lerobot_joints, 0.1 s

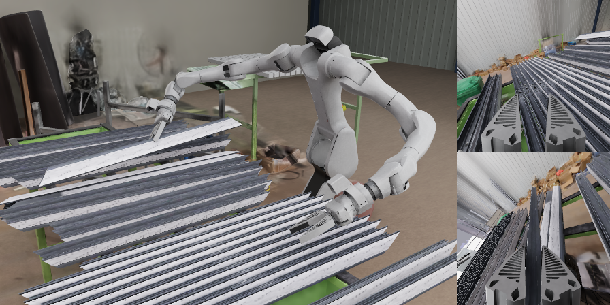R joints -17 -62 -55 -54 72 -44 55, 643 -329 273, 50 69 -52, 35 -71 -61, 42. L joints 120 37 -50 -96 -32 4 -39, 405 621 258, 90 -6 -43, -17 -96 -21, 76. Camera 1019 1682 955, -33 -88 -34, -94 35 0
{"right_j1.pos": -17.3, "right_j2.pos": -62.4, "right_j3.pos": -55.5, "right_j4.pos": -54.2, "right_j5.pos": 71.5, "right_j6.pos": -43.8, "right_j7.pos": 55.2, "right_grip.pos": 35, "left_j1.pos": 120.4, "left_j2.pos": 37.4, "left_j3.pos": -50.0, "left_j4.pos": -96.3, "left_j5.pos": -32.2, "left_j6.pos": 4.0, "left_j7.pos": -38.8, "left_grip.pos": 64}

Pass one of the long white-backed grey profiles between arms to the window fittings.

{"right_j1.pos": -17.2, "right_j2.pos": -63.4, "right_j3.pos": -56.9, "right_j4.pos": -57.1, "right_j5.pos": 71.9, "right_j6.pos": -47.8, "right_j7.pos": 62.4, "right_grip.pos": 0, "left_j1.pos": 120.5, "left_j2.pos": 33.8, "left_j3.pos": -46.8, "left_j4.pos": -98.1, "left_j5.pos": -28.3, "left_j6.pos": -8.0, "left_j7.pos": -41.3, "left_grip.pos": 65}
